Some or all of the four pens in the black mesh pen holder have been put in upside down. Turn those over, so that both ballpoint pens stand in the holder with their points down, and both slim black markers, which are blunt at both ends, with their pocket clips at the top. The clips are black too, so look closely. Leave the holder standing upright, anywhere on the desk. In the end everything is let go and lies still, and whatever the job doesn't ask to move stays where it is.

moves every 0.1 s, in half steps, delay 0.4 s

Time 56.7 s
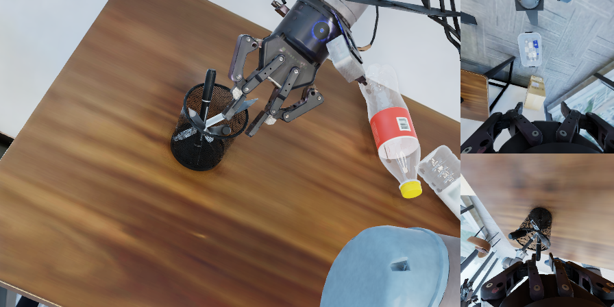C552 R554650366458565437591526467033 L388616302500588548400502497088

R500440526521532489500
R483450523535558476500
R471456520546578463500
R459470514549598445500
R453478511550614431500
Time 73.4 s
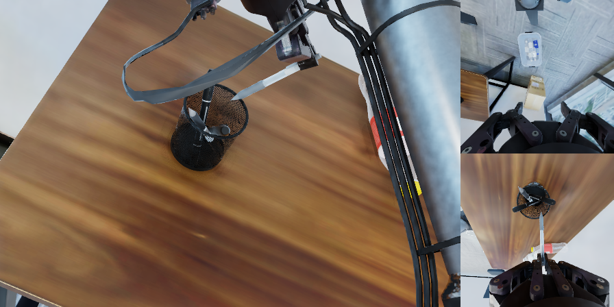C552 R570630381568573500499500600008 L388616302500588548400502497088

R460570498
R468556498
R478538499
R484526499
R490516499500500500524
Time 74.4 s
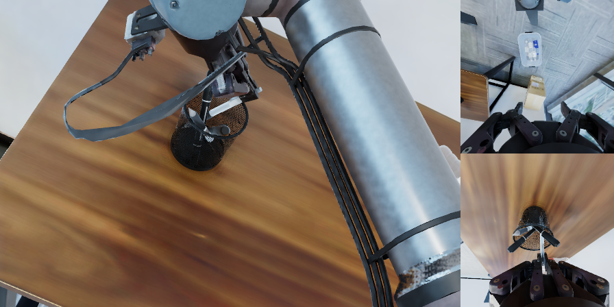C552 R559650381568573500500500600008 L388616302500588548400502497088

R488468499498500502500
R482450501500498506500
R478440499499490524500
R476434499499484542500
R482442497496472568500
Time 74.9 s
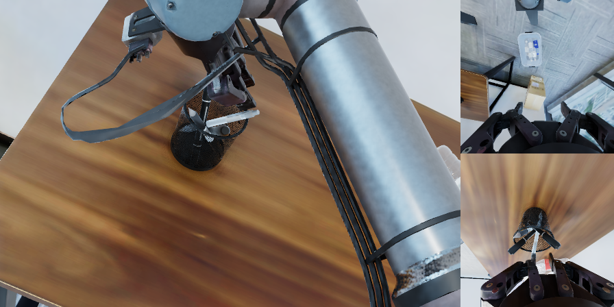C552 R558650380568573500500500600032 L388616302500588548400502497088

R490446499493464589500
R494462496488458599500
R496468496486456603500
R498474498485462589500
R498478498488468573500
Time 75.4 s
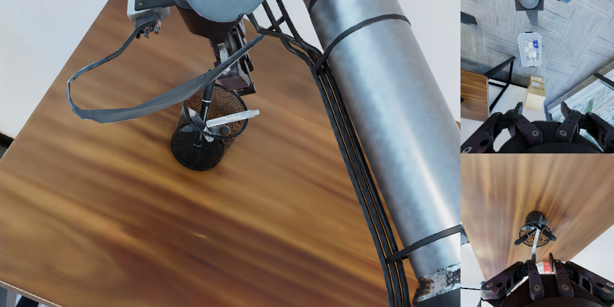C552 R555643380555583502495501600032 L388616302500588548400502497088

R500482498493478551500
R500486500496488530500
R502490500497494516500
R502492500498498508500
R502494498
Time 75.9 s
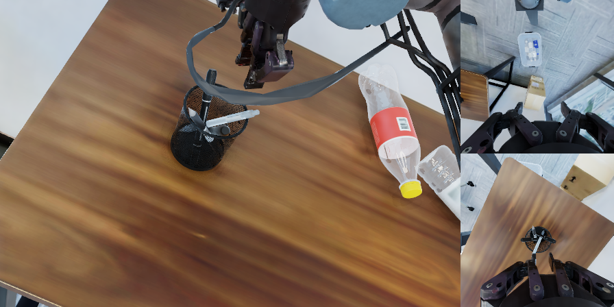C552 R554639380510599501474502597032 L388616302500588548400502497088

R502494500
R502494500
R502494500
R502496500
hold
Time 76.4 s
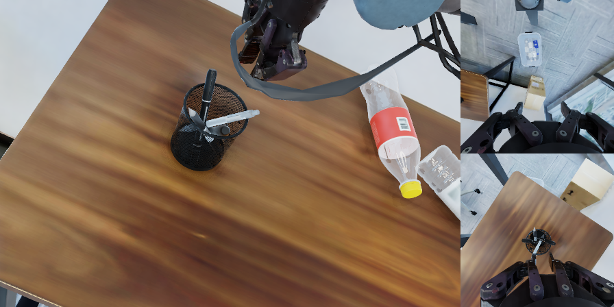C552 R554638380500600499470501595032 L388616302500588548400502497088

hold
hold
hold
R492506496500500502500
R485510491498500504500
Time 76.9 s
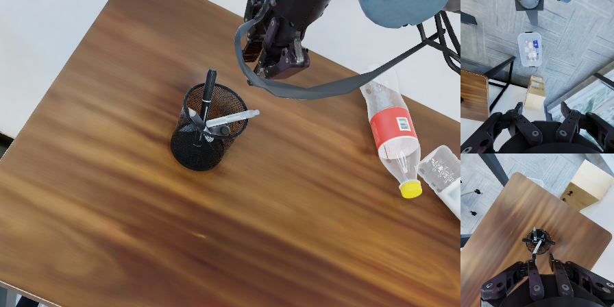C552 R554638380500600499470501595032 L388616302500588548400502497088

R471518480497500510500
R456528469495500514500
R441538457493500520500
R431548452493500522500
R431558452493500522500
R433566454493500522500
R446566463495500516500
R458562472497500512500
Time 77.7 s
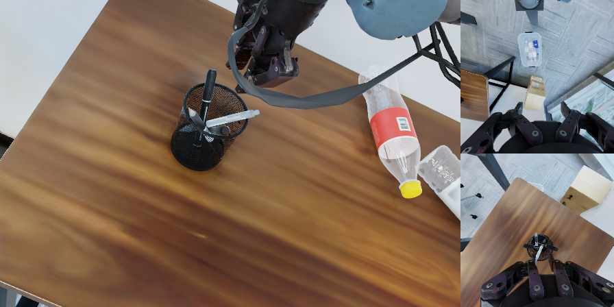C552 R551640377496600498470501596032 L388616302500588548400502497088

R473550482498500508500
R481540489
R490528493
R494518496
R496512496
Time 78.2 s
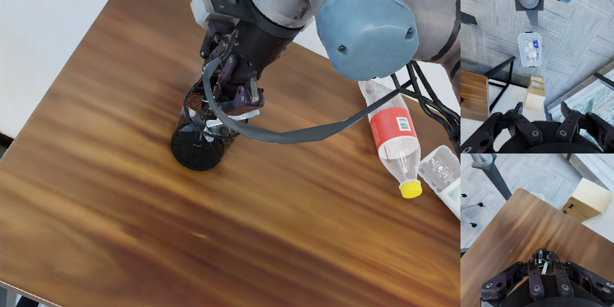C552 R541649370485599495471500596032 L388616302500588548400502497088

R496508498
R496506498
R498504498
R498504498498500500468
R498504498498500500468
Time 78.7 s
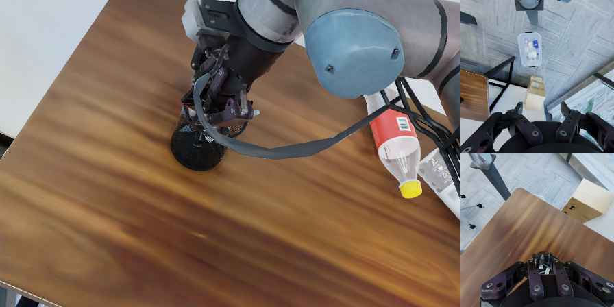C552 R540653370483598495471500596032 L388616302500588548400502497088

R500502500498500500468
hold
R500500502500500500484
R500500502500500500491
R496488500500500500491
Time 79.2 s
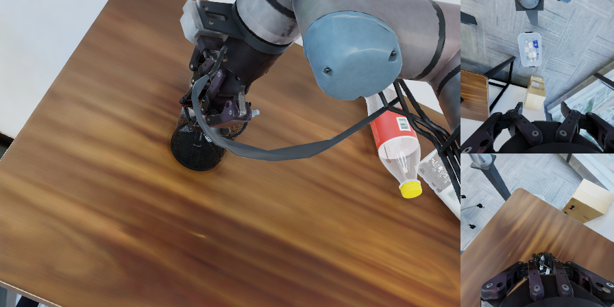C552 R539654369483598495471500596024 L388616302500588548400502497088

R490476497500500500491
R471450492
R455428485
R439404480
R428384476
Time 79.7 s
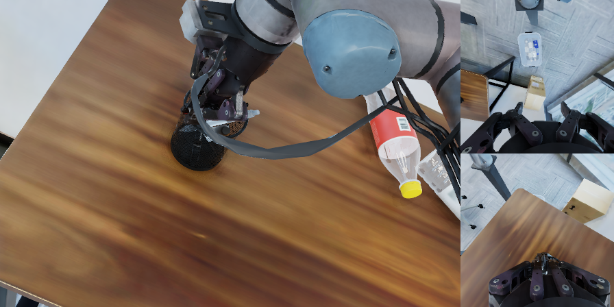C552 R539654369483598494471501596009 L388616302500588548400502497088

R426378476
R426376476
R439396480
R449416483
R465444488
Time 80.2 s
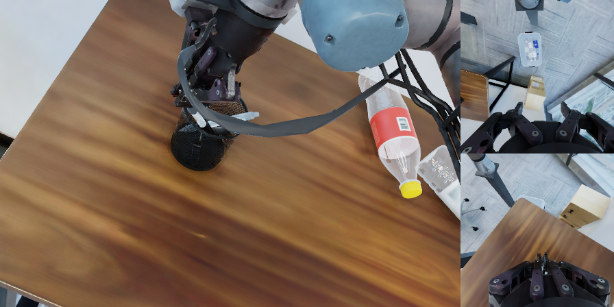C552 R532642367483598494471501596009 L388616302500588548400502497088

R477466491
R488482495
R494492496
R498496498
hold
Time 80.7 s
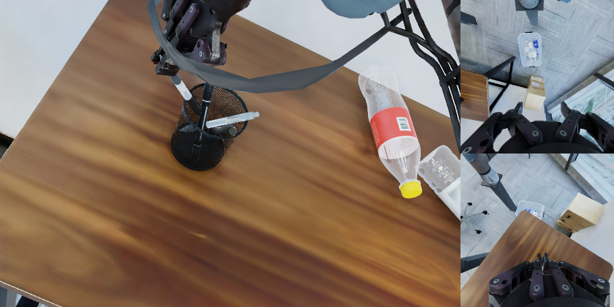C552 R524628365483598494471501596009 L388616302500588548400502497088

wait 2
R502498498504490494491
R502498496505482490491
R506500494511458477491
R508502492516436467491
R509522487527410456491
R511538485539388448491
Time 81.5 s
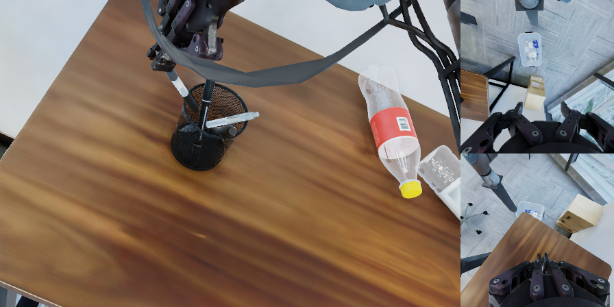C552 R523626364484599494470501595009 L388616302500588548400502497088

R511574483555368445491
R513600481567356446491
R511632479577352455491
R511654477582352465491
R511666475579362477491
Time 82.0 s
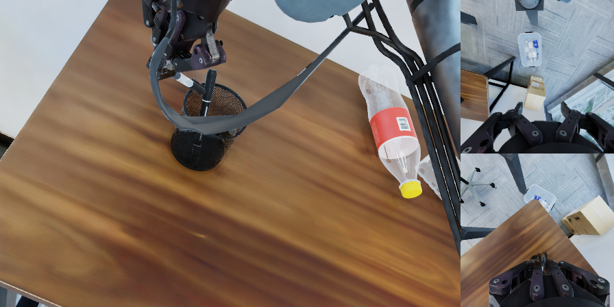C552 R524629363502600503438499578009 L388616302500588548400502497088

R510674473577370487491
R508672473566390494491
R511668475556408499491
R509650477542432499491
R509626481528456500491
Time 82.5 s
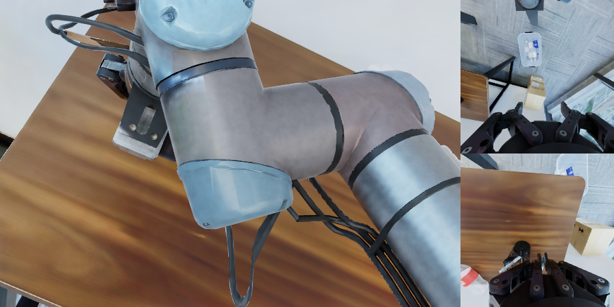C552 R524647361505591542402497518009 L388616302500588548400502497088

R507596486516476499491
R506572492508488500491
R504548496504496500491
R502532498
R502520498500500500523
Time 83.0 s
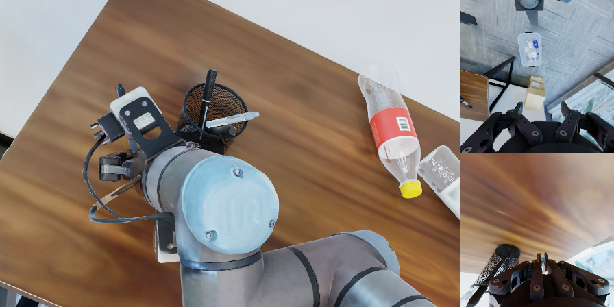C552 R525669359483577561403499475009 L388616302500588548400502497088

R502512500500500500523
R502508500500500500523
R502506500500500500523
R500500508490500497512
R497492518480500493500
